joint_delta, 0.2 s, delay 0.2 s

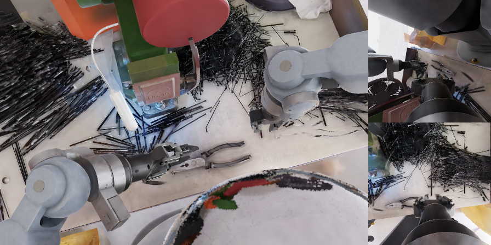R joints -141 -34 78 125 160 -10 59, 265 -202 28, -7 1 -100, -14 -99 0, 29. L joints 68 -43 -7 -135 39 -28 54, 241 -17 116, 12 -78 -62, -23 59 -78, 34. Camera 89 37 943, 26 -7 -96, -26 -97 0

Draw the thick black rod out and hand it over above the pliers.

R457501525484479500502498 L500500500500500500500501
